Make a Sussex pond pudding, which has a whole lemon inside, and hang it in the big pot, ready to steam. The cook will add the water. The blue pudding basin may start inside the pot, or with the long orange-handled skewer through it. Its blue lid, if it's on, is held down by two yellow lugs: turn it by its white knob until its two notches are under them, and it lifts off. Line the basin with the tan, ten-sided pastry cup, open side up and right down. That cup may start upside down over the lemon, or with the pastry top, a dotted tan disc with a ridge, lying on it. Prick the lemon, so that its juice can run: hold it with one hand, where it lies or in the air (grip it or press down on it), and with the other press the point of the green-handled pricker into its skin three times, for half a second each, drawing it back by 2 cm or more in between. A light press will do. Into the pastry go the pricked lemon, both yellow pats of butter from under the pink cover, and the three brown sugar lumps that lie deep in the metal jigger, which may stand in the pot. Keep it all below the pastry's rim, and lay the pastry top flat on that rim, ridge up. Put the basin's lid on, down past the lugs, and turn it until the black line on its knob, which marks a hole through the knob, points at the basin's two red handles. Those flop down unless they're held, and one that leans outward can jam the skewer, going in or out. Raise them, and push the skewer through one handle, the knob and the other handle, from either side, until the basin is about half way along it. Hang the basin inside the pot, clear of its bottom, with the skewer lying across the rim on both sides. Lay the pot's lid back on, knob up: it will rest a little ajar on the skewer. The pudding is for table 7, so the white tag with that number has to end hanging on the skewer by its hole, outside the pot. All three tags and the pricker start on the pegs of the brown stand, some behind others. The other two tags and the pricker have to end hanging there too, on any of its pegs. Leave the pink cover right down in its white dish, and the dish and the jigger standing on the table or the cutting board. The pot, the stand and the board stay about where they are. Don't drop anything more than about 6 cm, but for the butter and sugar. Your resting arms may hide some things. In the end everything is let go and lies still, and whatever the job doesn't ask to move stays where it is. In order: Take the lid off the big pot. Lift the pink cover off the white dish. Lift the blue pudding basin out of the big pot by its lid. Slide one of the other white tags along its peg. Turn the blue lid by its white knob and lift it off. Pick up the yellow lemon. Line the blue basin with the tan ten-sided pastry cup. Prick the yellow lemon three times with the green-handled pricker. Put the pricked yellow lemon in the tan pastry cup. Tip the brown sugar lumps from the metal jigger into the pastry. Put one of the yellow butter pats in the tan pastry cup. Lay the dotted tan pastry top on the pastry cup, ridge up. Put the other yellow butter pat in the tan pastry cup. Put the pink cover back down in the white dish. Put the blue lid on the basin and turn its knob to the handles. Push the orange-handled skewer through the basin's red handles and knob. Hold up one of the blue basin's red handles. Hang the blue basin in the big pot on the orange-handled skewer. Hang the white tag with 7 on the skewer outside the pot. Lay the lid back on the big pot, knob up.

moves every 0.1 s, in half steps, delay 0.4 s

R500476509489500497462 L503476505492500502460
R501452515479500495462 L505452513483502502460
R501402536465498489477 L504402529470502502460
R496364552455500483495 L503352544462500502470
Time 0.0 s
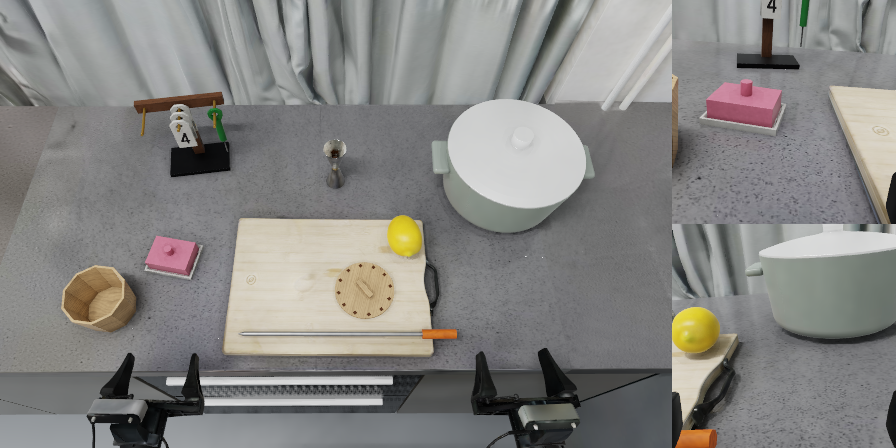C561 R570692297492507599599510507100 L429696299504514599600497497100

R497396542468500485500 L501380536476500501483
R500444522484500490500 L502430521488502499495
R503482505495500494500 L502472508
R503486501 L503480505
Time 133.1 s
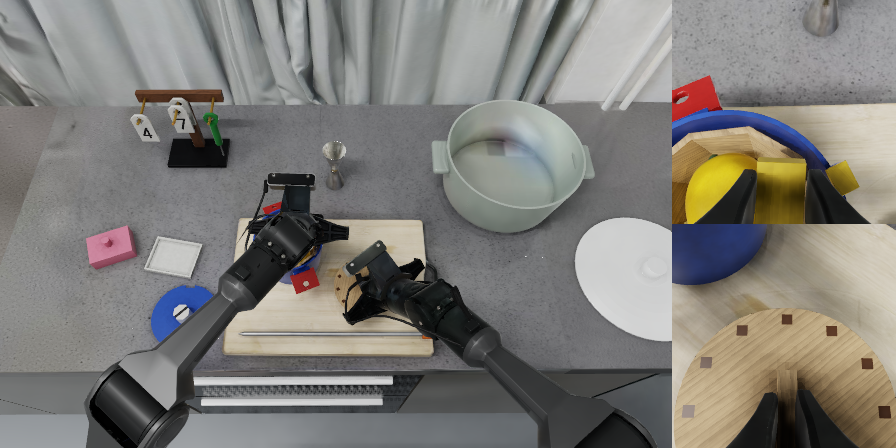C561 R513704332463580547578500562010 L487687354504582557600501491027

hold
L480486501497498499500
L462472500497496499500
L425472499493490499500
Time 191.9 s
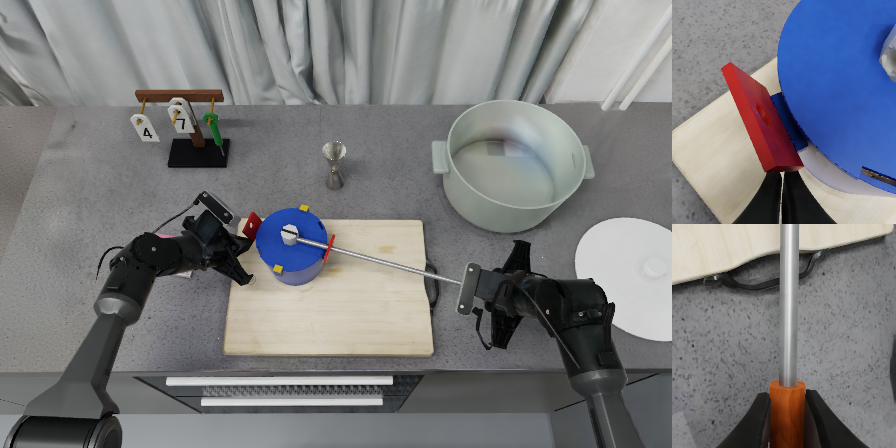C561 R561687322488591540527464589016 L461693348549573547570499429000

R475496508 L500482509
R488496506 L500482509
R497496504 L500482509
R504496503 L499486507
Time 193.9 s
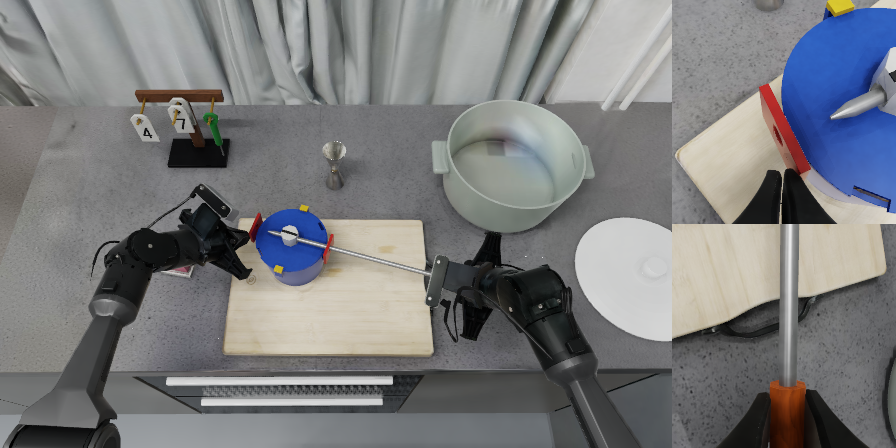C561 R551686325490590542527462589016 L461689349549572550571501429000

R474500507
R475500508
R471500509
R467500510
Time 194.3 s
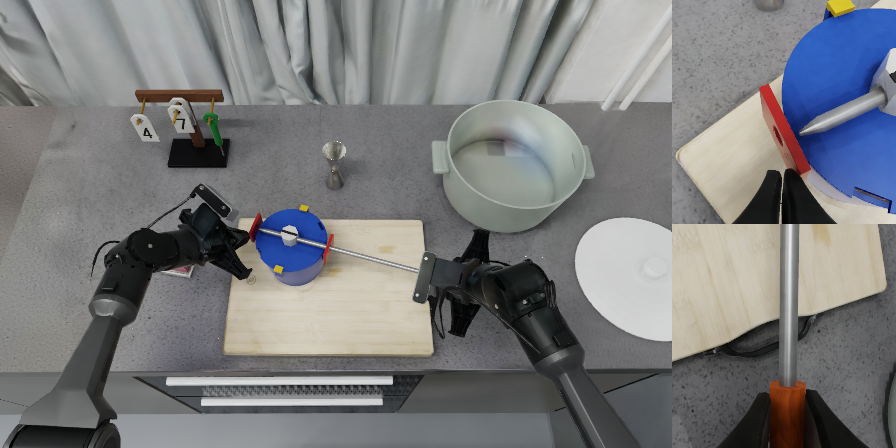C561 R547686326489590541527463589016 L461689349549572550571501429000

R456500512
R448498513
R440498515
R437498517
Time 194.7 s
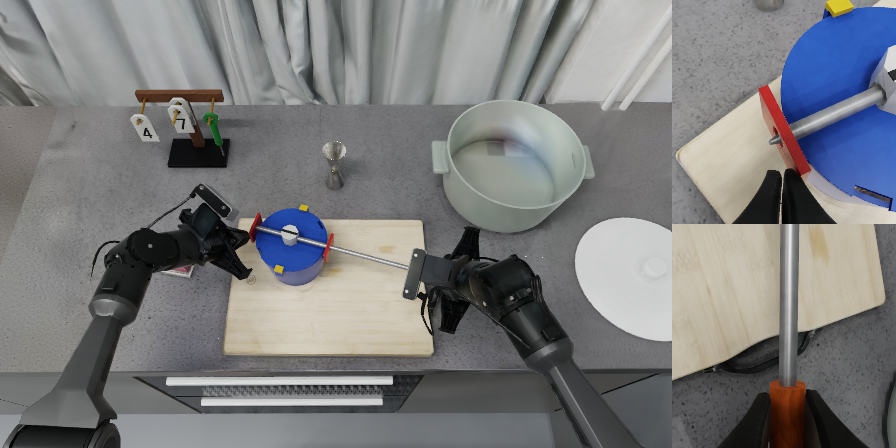C561 R543686328490590541527463589016 L461689349549572550571501429000

R435496518
R434496516
R436494515
R436494515499500503490
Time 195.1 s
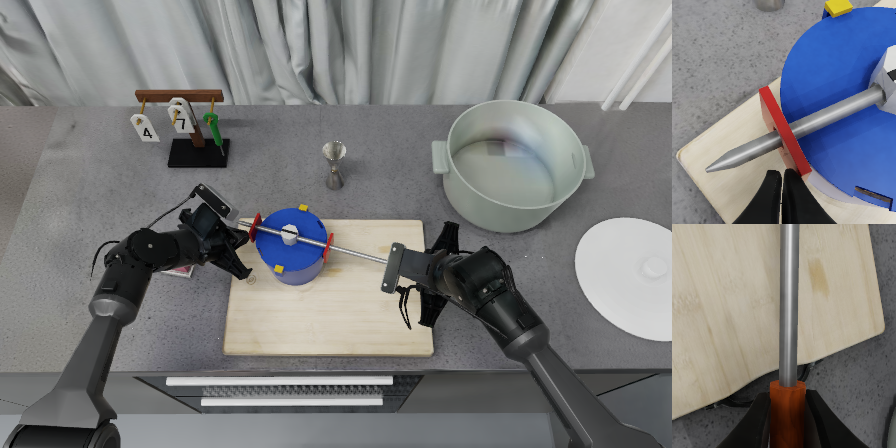C561 R534687331489591541527463589016 L461689349549572550571501429000

R448494513
R459492508
R477490503
R490490498
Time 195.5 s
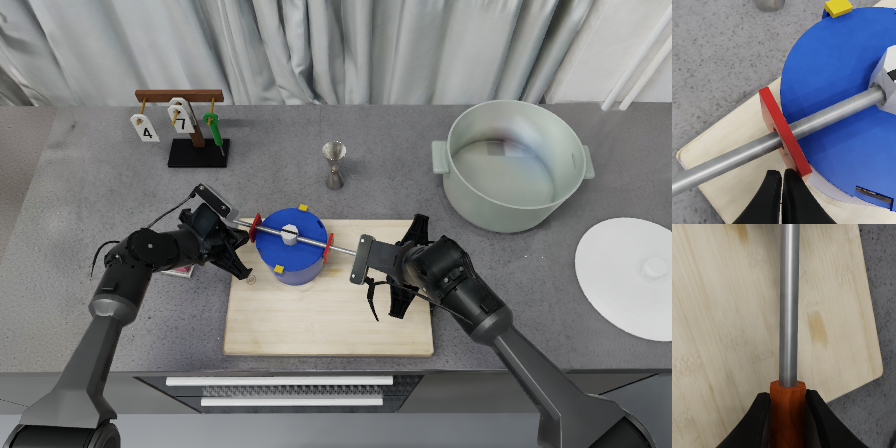C561 R523687334489591541527464589016 L461689349549572550571501429000

R500492496
R502492495
R502490495
R502492495
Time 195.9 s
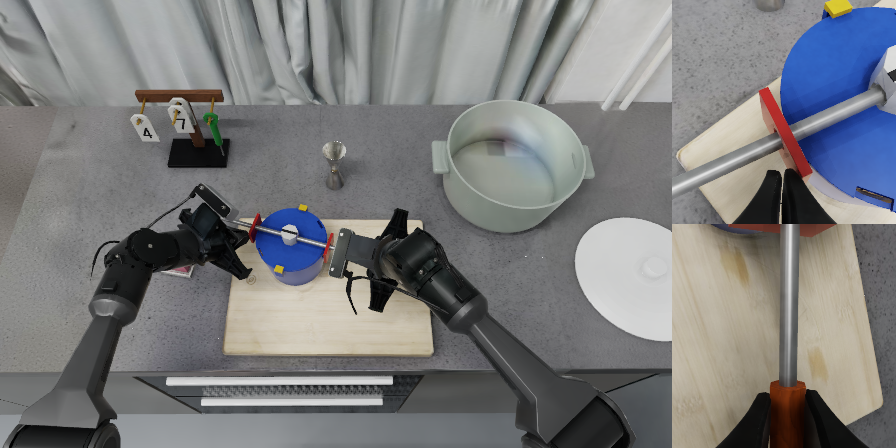C561 R518687336488591540527464589016 L461689349549572550571501429000

R502492495
R501492497
R501494497
R499494498
R499494498
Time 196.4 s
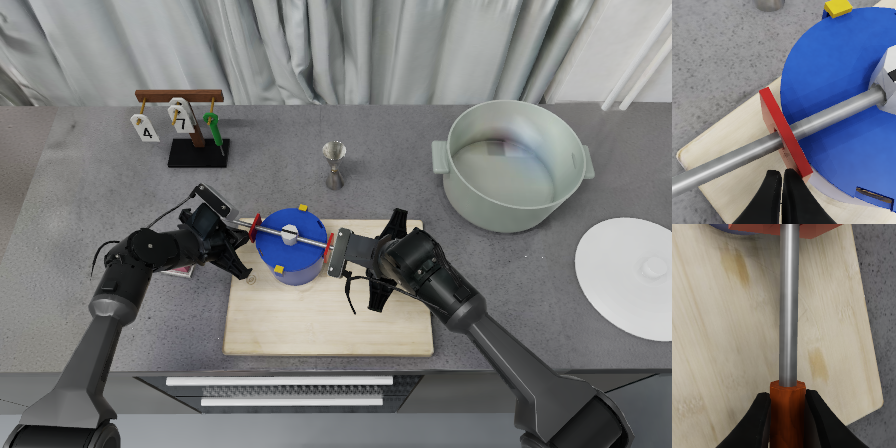C561 R518687336489591540527464589016 L461689349549572550571501429000

R498496501
R498496501
R498496501
R498496501
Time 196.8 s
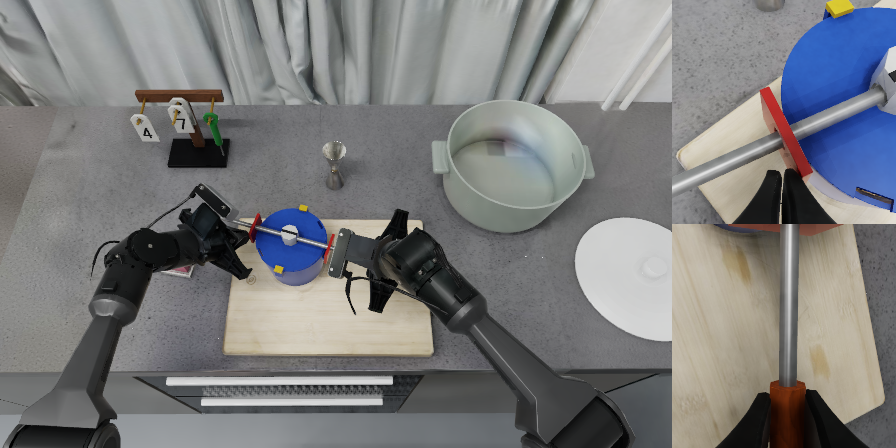C561 R518687335489591540528464589016 L461689349549572550571501429000

R498496501
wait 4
L484482490500498500540
L468466483500498500540
L451442487504492498539
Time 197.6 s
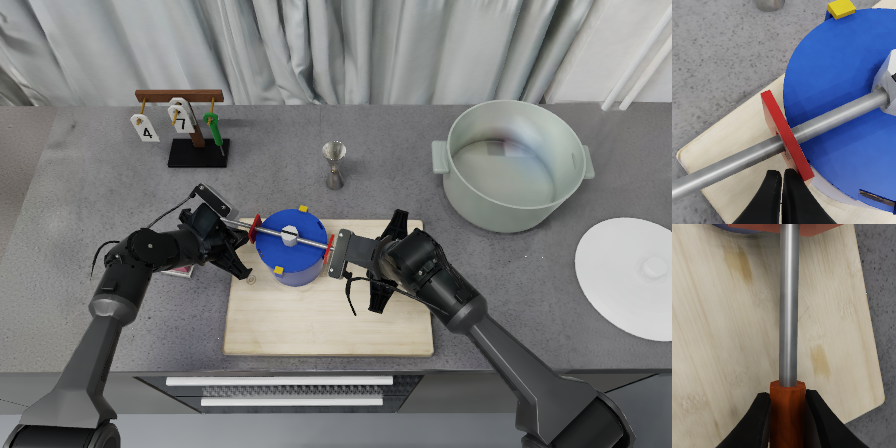C561 R518687335489591540527464589016 L461689349549572550571501429000

L443426498507486496520
L426422536517468493506
L413426566522452491500
R503500523506486499490 L398428598529438487500
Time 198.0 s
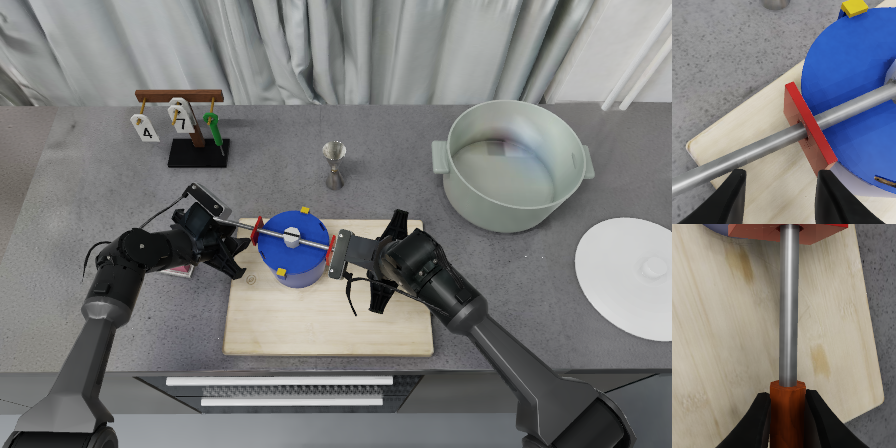C561 R518687335489591540526464590016 L457684347548571551572500431044

R507498544512472498490 L389426619536428486500
R507498562517458498490 L390432623536430486500
R505500570516452501490 L394436616534432487500
R498498573517450502490 L409442597529444491500
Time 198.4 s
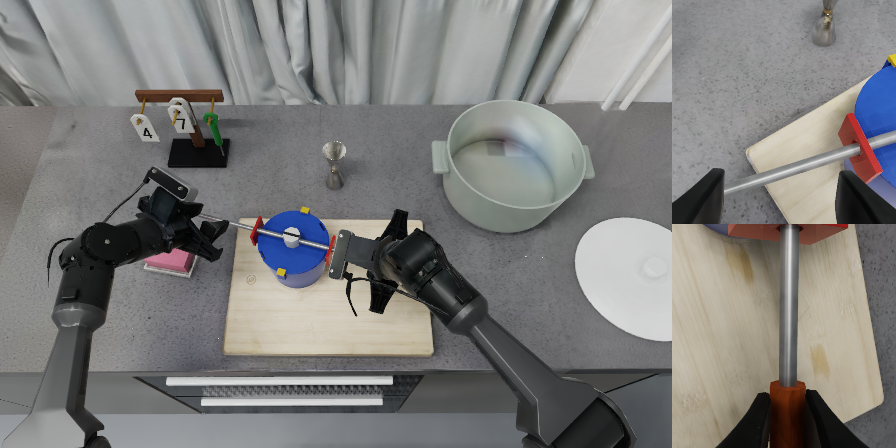C561 R518687335489591540526464590016 L447673353542565564583502444050

R492498572517450502490 L422442579529452494500
R487496570517450502490 L444450556524466499500
R485496566515450503490 L460456541522476502500
R485498553513458504490 L473462526519486506500
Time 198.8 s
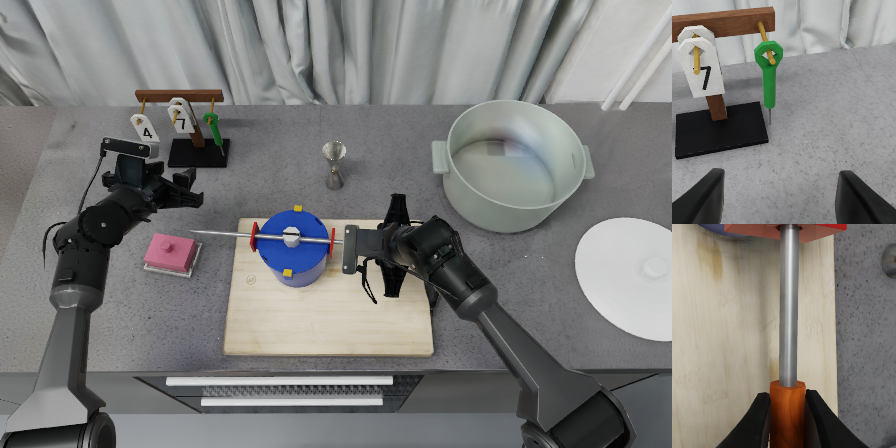C561 R520686346480587544502455589016 L431664374516550585598500482050

R486498539510466506490 L482464516516492510500
R491500521505480504490 L486464512516496510500
R495500507500488504490 L488464511516496510500
R496500500497494504490 L487464509514496510500
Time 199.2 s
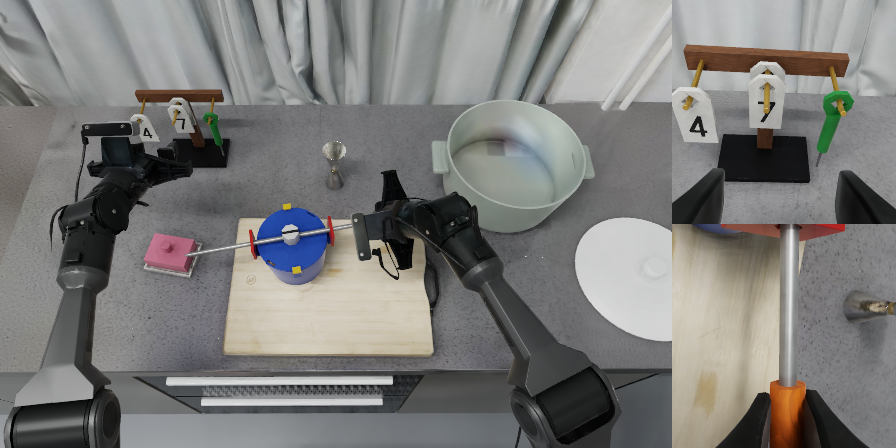C561 R518686357467583545479447582016 L425662380505546588600496496050

L487464509515496508500
R498502496 L489470508513498507500
R500502496 L491478505510498506500
R500502496 L495486503506500503500
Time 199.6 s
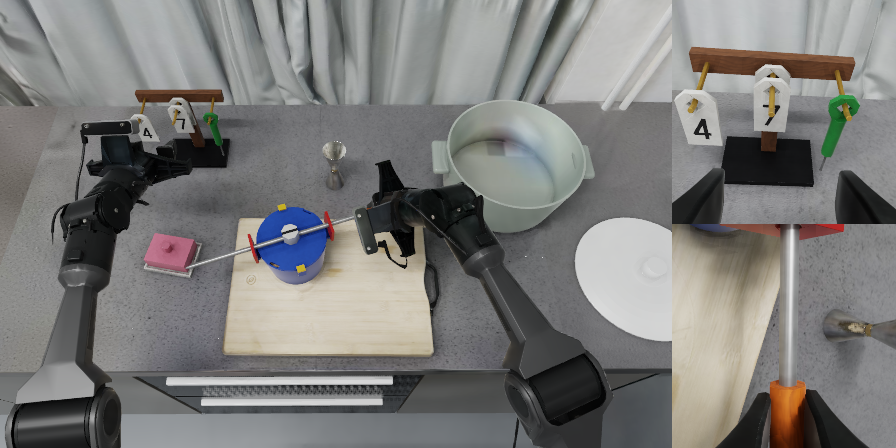C561 R517686360463581545472444578016 L424661381504545589600497497050

R499500494 L496492500
R498498496 L497496499
R496498497
R496498497
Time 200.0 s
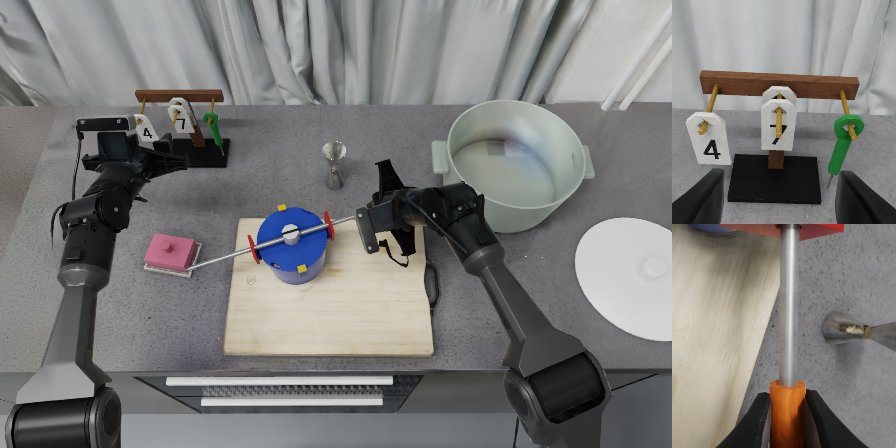C561 R517686360462581544472445578016 L423658382502541591600499498050

R497498499
R497498499
R497498499
hold
